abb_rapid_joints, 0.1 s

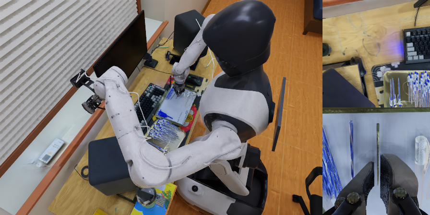R joints 29 -50 -64 -108 156 18 -34, 335 -261 16, 0 0 -100, -100 0 0, 5. L joints -31 -40 -1 -89 -5 31 -74, 559 243 439, 57 -8 -82, -14 -99 0, 120. Camera 78 581 1132, 24 -50 -83, -91 -42 -1
T_ROB_R: MoveAbsJ [28.9,-50.2,-64.3,-107.5,156.2,18.2,-34.3], vmax, fine, tool0;
T_ROB_R: g_MoveTo 5.2;
T_ROB_L: MoveAbsJ [-30.8,-39.7,-0.6,-88.9,-5.5,30.8,-74.0], vmax, fine, tool0;
T_ROB_L: g_MoveTo 120.2;

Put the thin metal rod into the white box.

T_ROB_R: MoveAbsJ [28.1,-49.6,-63.2,-107.3,155.9,18.4,-35.0], vmax, fine, tool0;
T_ROB_R: g_MoveTo 12.3;
